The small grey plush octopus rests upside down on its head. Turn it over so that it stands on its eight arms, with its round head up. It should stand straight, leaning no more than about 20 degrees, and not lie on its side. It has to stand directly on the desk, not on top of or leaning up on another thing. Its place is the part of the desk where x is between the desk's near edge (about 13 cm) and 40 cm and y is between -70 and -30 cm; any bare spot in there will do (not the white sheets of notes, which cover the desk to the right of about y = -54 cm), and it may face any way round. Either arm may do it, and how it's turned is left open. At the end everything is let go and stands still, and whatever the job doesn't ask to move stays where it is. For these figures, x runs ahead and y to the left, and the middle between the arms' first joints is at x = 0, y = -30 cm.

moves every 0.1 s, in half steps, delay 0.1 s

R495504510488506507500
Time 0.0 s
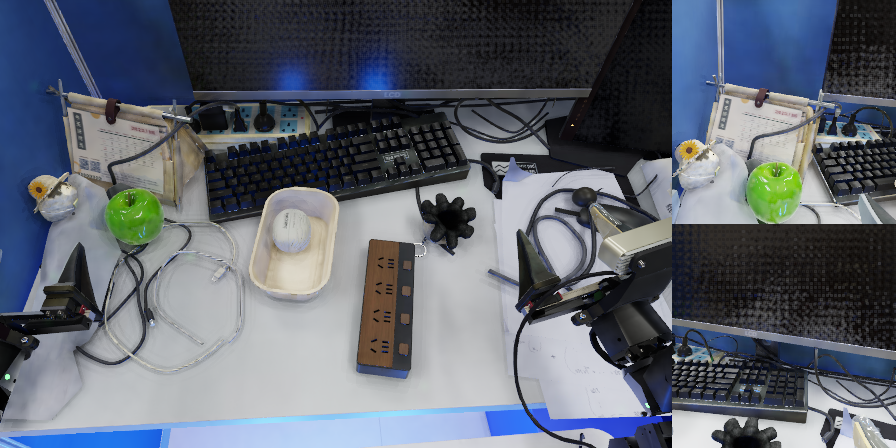C553 R560601326469489594595495531088 L422602318501499600600490499087

R489510519473514512500
R490506525467520516500
R496500526469524518500
R496502526469524520500
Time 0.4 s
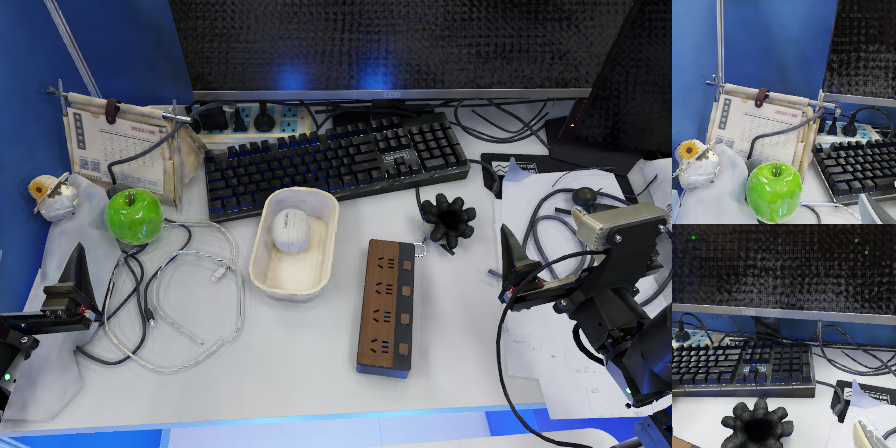C553 R556604329475505597597506525088 L422602318501499600600490499087

R494504526469524520500
R492504526469522520500
R493504524467522520500
R491504523467522520500
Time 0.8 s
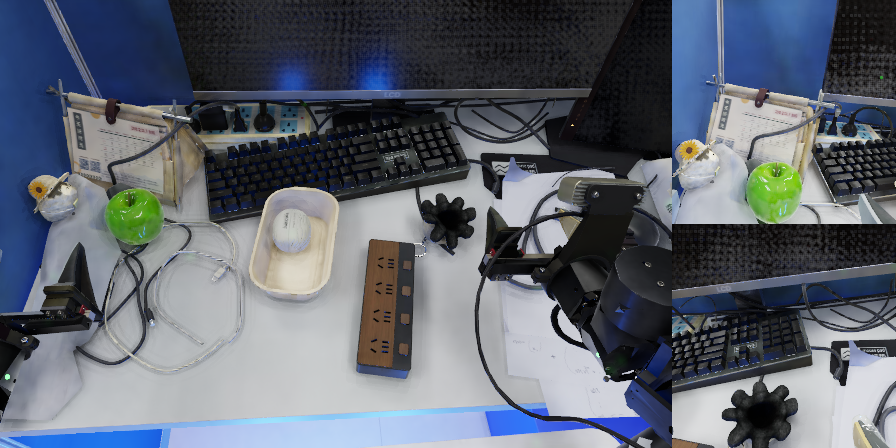C553 R555606334486524596598520509088 L422602318501499600600490499087

R491506523467522520500
R491508523467522520500
R489510521467522520500
R489508521467522520500
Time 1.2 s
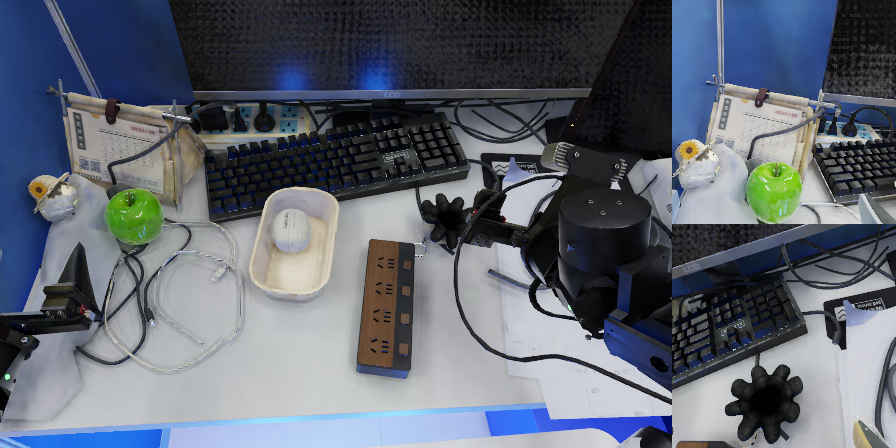C553 R552608338494544589595530491088 L422602318501499600600490499087

R489508521467520520500
R489508521467520520500
R485510519465520520500
R485510519465520518500
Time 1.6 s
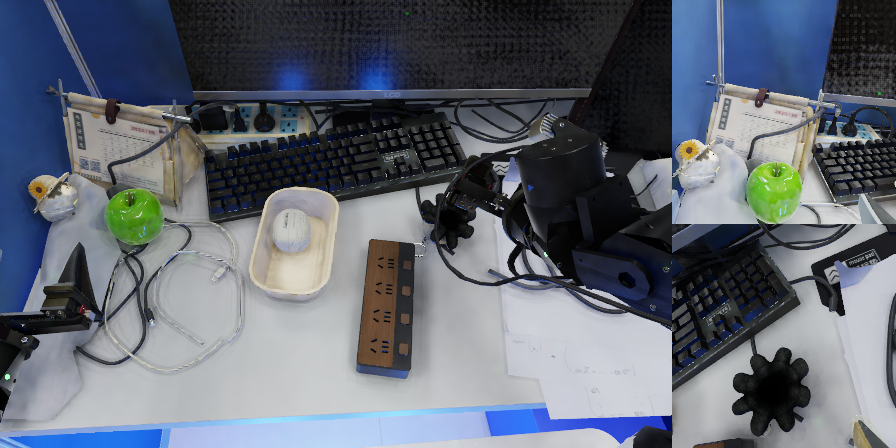C553 R550610343499562578589536473088 L422602318501499600600490499087

R487512519465520518500
R487514519465520518500
R485514517465520518500
R485516517465520518500
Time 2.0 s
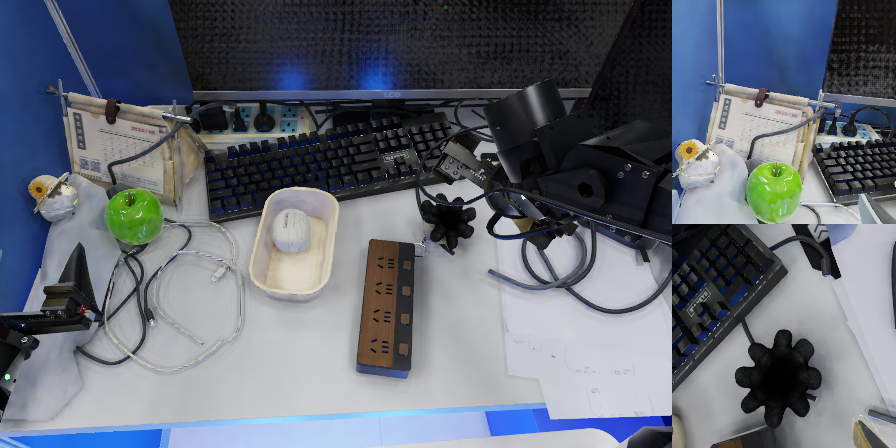C553 R547613347500578562580537454088 L422602318501499600600490499087

R485518517465520518500
R485520517465520518500
R485522515465518518500
R492512507477512513500
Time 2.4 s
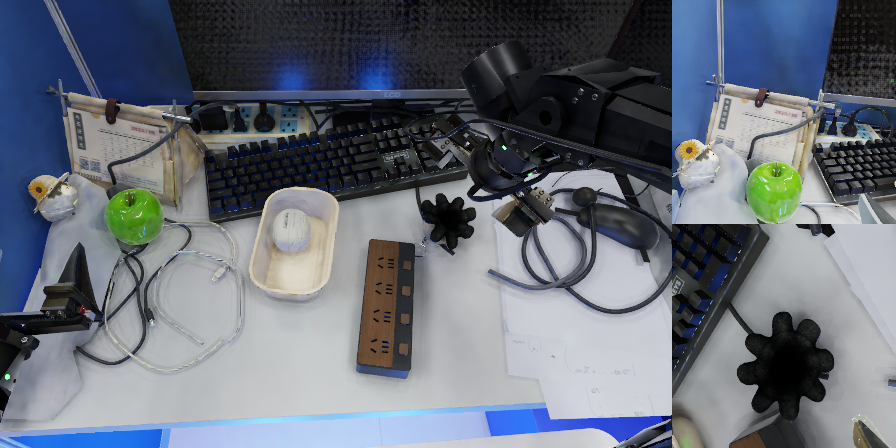C553 R544617352497590544570533437088 L422602318501499600600490499087

R492510505479510511500
R492508507479512511500
R491512509477512511500
R496506502484508505500
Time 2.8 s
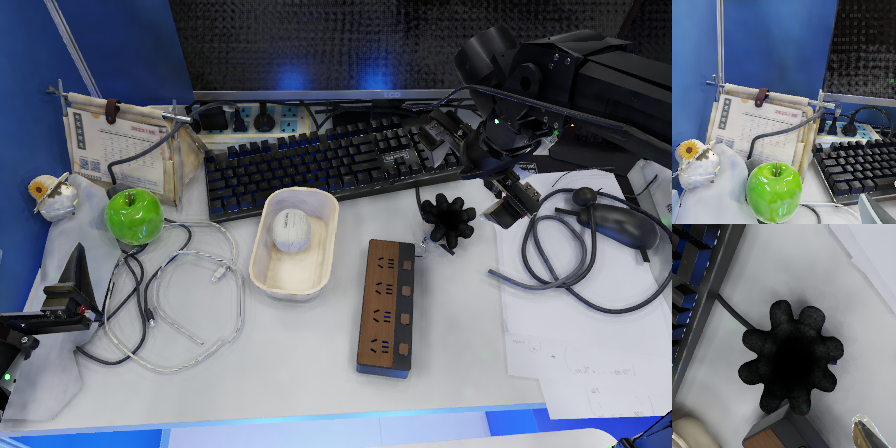C553 R542620354492595531562529427088 L422602318501499600600490499087

R496502502488506505500
R496502504488506505500
R494506506486508507500
R494508506484508507500
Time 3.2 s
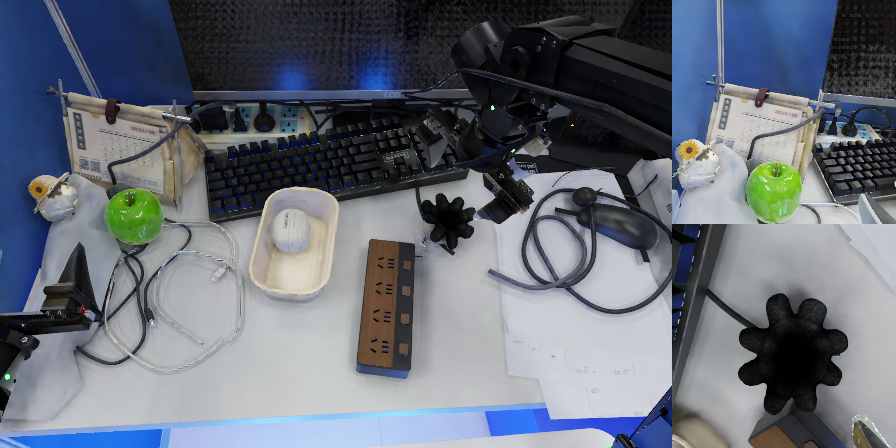C553 R541622355490597523558525422088 L422602318501499600600490499087

R494506504486508505500
R498502500492506503500
R500496496
R502494498
